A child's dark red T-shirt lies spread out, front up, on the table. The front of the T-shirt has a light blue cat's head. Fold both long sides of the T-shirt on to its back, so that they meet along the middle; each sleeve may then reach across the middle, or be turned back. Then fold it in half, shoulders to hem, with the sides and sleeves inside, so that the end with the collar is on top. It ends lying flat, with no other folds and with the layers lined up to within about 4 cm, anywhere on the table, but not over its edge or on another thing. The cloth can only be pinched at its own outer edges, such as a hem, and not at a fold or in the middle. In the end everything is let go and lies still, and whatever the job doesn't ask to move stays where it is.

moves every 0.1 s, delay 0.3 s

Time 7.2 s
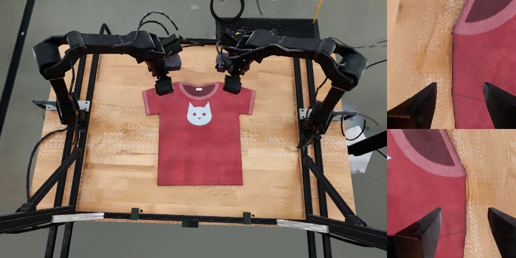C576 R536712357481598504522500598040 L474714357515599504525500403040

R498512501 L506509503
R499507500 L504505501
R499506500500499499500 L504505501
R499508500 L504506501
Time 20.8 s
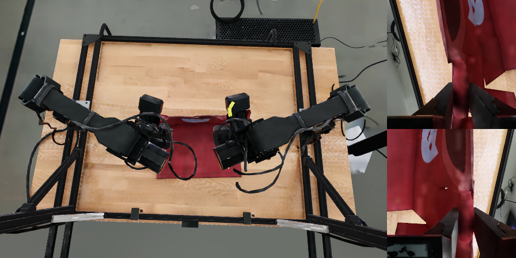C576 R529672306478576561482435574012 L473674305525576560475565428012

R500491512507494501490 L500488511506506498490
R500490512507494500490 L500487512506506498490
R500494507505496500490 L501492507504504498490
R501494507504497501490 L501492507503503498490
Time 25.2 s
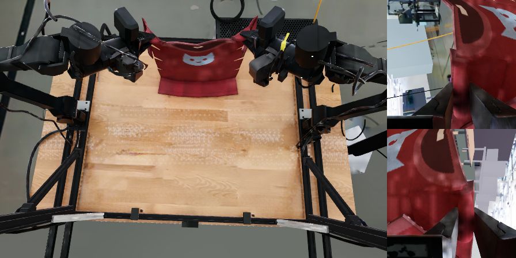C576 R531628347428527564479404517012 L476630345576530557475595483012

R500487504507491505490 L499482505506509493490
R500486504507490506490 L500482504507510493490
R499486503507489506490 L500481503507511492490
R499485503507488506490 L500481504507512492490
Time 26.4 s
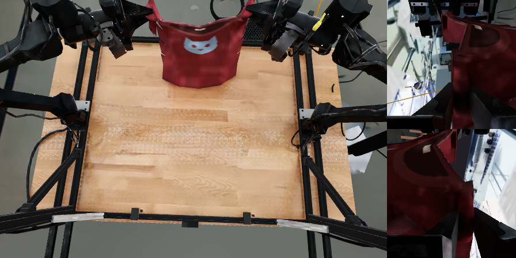C576 R530613352406496533499401488012 L477616351597500525497600509012

R497492502501482506490 L502489501501518493490
R497493502500482506490 L502491500500519494490
R496494501498481504490 L502491501499519495490
R496495501498481503490 L502492500499519496490
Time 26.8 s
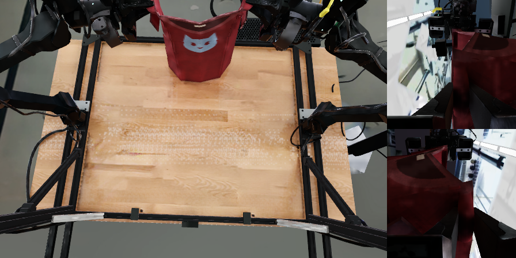C576 R529609354401487511512402485012 L478612353599490503510599510012

R497495501498481502490 L502492500498519497490
R497494501497481502490 L502492500498519497490
R498496500498489501490 L501493499499512498490
R500499499500496500490 L500496498500504499490
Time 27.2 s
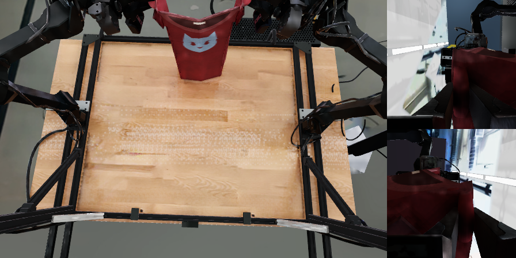C576 R527607355403481485521402492012 L479610354596483478518598502012

L499496498
L499498499
L498496499
L498496498
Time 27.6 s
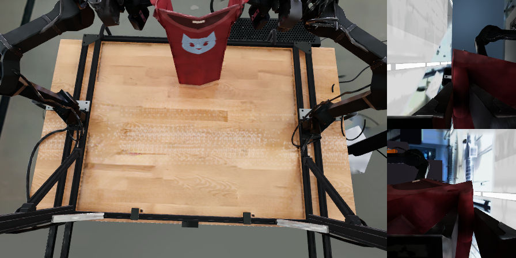C576 R527606355406479473522403497012 L480609354592481466519598496012

L498497498
L499498499
hold
hold
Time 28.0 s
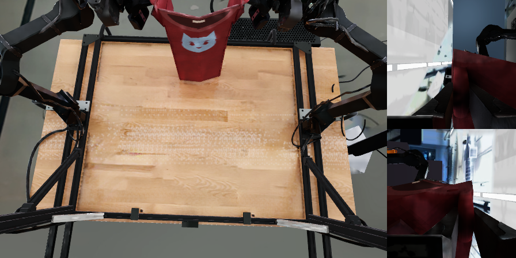C576 R527606355406479473522403497012 L480608354592480466520598497012

hold
hold
hold
hold
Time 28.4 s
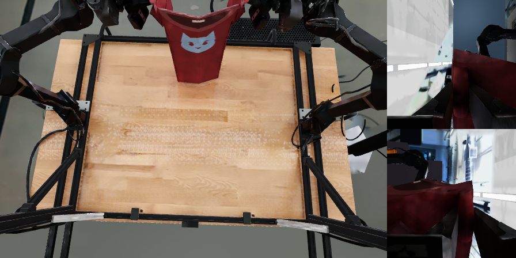C576 R527606355406479472522403497012 L480607354592480466520598497012

hold
hold
hold
hold
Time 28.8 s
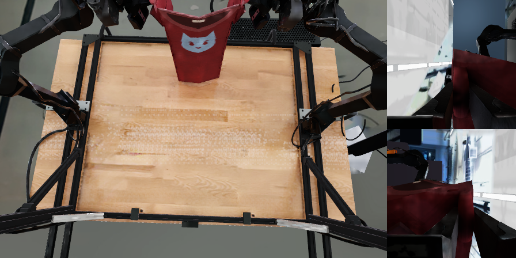C576 R527606355406479472522403497012 L480607354592480466520598497012

hold
hold
hold
hold
hold
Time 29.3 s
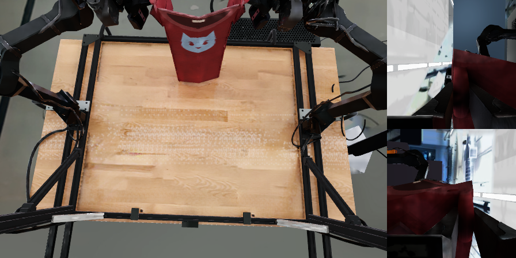C576 R527606355406479472522403497012 L480607354592480466520598497012

hold
hold
hold
hold
hold
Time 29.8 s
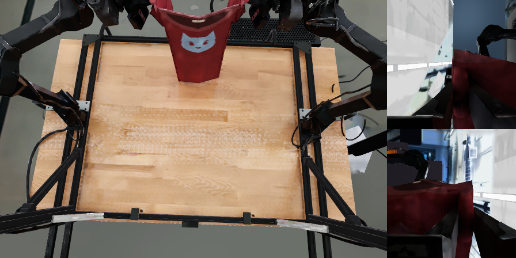C576 R527606355406479472522403497012 L480607354592480466520598497012

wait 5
R499503495501499499490 L500503494502501502490
R499506490503498497490 L500507489503503504490
R499507486504497496490 L500507486505504504490
R499508487504497495490 L500507487505503504490
R499507487504497496490 L500506486505503503490
R499506488504497496490 L501507487504503503490
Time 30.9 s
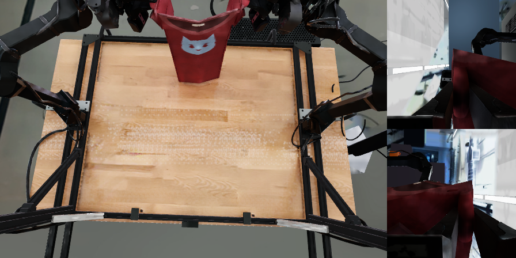C576 R526607353406483470520402495012 L480610351591484463517599499012

R499505488504497498490 L501506488503503503490
R499505487504497498490 L501506487504503502490
R498506487504496498490 L500507487504503502490
R499506486504496498490 L500507485504504502490
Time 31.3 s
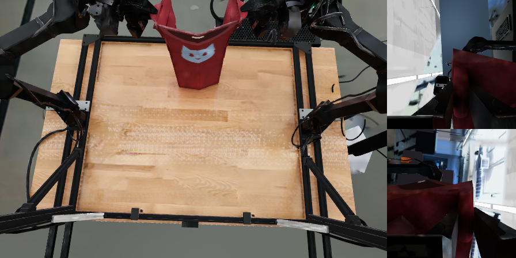C576 R526610348407490466514401491012 L480612346590491458512599504012

R499507487504497498490 L501507486504504502490
R499507486504497498490 L501507486504504502490
R499505488504497498490 L501505488504503501490
R499505488503496498490 L501506489504503501490
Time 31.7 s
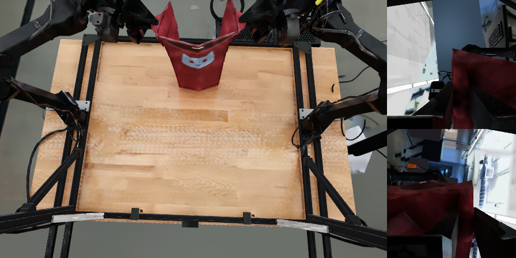C576 R525613342408495461512402487012 L480615341589496454509599509012

R499504488504496499490 L501506488504504502490
R498505487504496499490 L501506486504504502490
R498506486504496498490 L501506486504504501490
R498507486504496498490 L501507487504503501490
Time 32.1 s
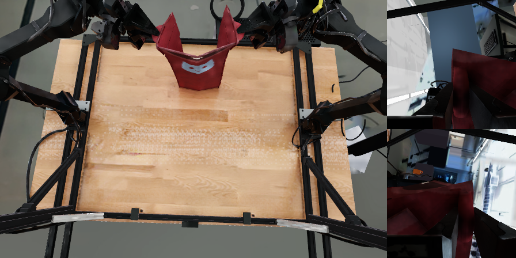C576 R524615337410499457509402483012 L481618336586500449507599513012

R499506487504496499490 L501507486504504502490
R499505488503497499490 L501506488503504502490
R499506489503497498490 L501506488503503502490
R498507488504497498490 L501508488503503502490
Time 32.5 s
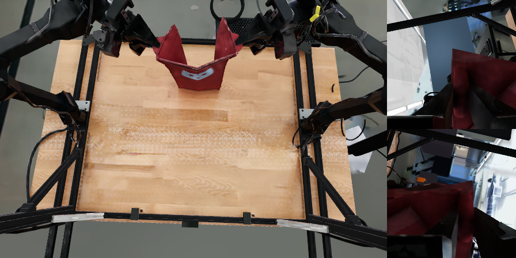C576 R523618332413504451508403478012 L481621330583505444506598518012

R498508488504497498490 L501508487504503502490
R498507488504497498490 L501508487504504502490
R498508487504496498490 L502508487504504502490
R498508487504496498490 L502509487504503502490
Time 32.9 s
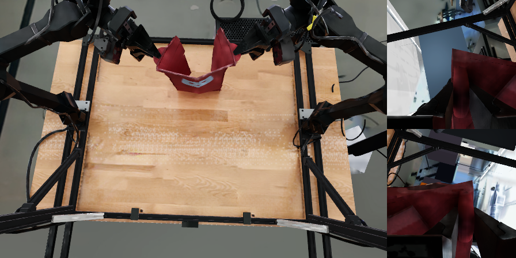C576 R523621327415509448506404474012 L481624325580510441504597523012

R498508488503497498490 L501509487504503502490
R499504493 L501505493502502501490
R499506493502498499490 L501506494502502501490
R499508492503497499490 L501508492503502501490
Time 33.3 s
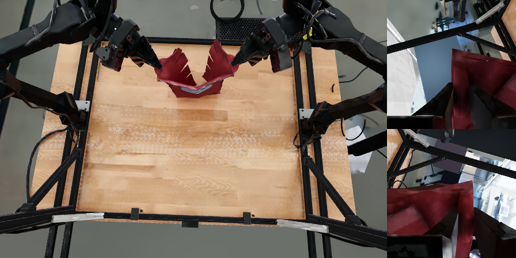C576 R522624321418514444505405469012 L481627319577516438503596528012

R498509489504497498490 L501510489503503502490
R498509489504497498490 L501511489504503502490
R498509489504497498490 L501510488504503502490
R499509489503497498490 L502510489503503502490
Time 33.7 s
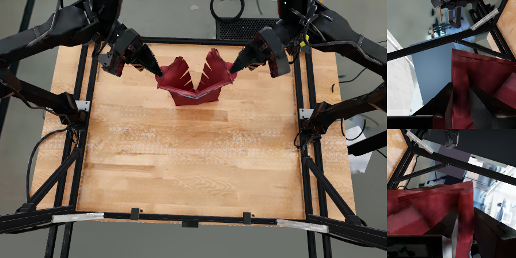C576 R521627318421518442504406466012 L481630316574519436502595531012

R498509489503498498490 L502510489503503502490
R498508490503498498490 L501508491503502502490
R499508491503498498490 L501509491503502502490
R499509491503497498490 L501510490503502502490
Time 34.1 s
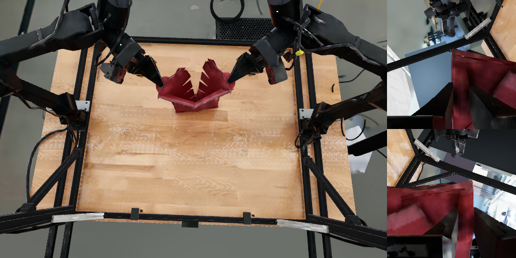C576 R520631313424523440502407462012 L481634311570525433501593536012

R498510489503497498490 L501511489503503503490
R498510489504497498490 L501511490503502503490
R498511489503498498490 L501510490504502502490
R498510489503498498490 L502511489504502502490
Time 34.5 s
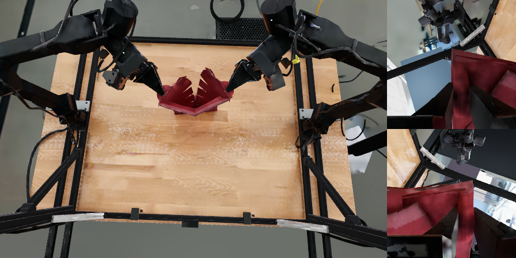C576 R520634309427528438500409459012 L482638307567529432500592540012

R498511489503498498490 L501511489503503502490
R499509490503497498490 L501511490503503502490
R499510491503498497490 L501510491503502502490
R498510490504498497490 L501510490503501503490
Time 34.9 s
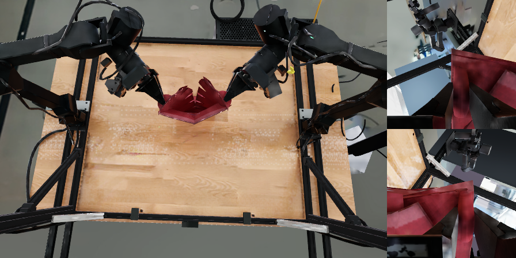C576 R519638305429533437499411455012 L482642302564535431499590544012

R498511489504499497490 L501511490504501503490
R498511490504499497490 L501512490504501503490
R499511490503499497490 L501512490504502503490
R499510490503498498490 L501512490504502503490
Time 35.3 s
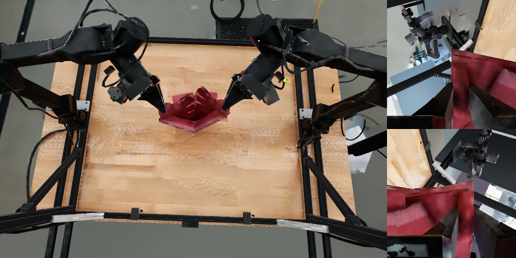C576 R518642300433538437497413451012 L482646298561540431497587548012

R499511490504498497490 L501511490504502502490
R499508492503499498490 L500508493503501502490
R498508492504500497490 L500509493503500503490
R498509491505500496490 L501511491505500504490
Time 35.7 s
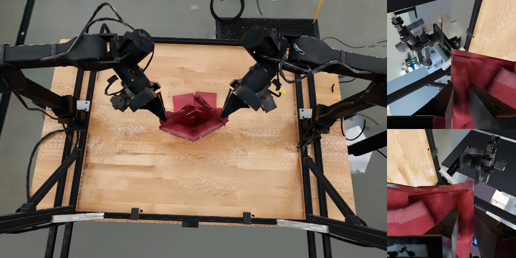C576 R518647296436544437494416447012 L482651294557546432495584553012

R498511491506500495490 L501512490506500504490
R499511491505500496490 L501511491506500504490
R499512490505500496490 L501511491505500505490
R499509492504500497490 L501508493504500503490
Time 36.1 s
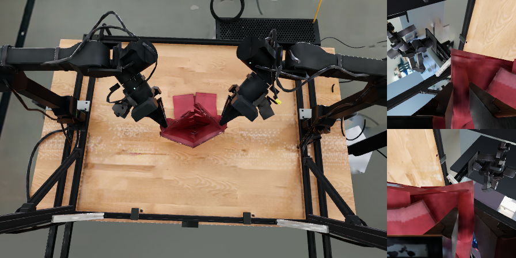C576 R517651292439551439490419442012 L482655291554553435492581558012

R499508493504500497490 L500507492504500502490
R499509492504500497490 L500509491504500503490
R499510491504500497490 L501511491505500504490
R498511490504500496490 L501511490505500503490
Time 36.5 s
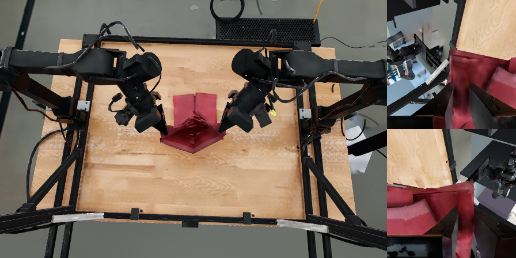C576 R517655289442558443486424437012 L482659287551560438488576564012

R498512490505500496490 L501512491505500503490
R498511490505500497490 L501512491504500503490
R499509493504500498490 L501510493504500503490
R499509492503499498490 L500509492503501502490
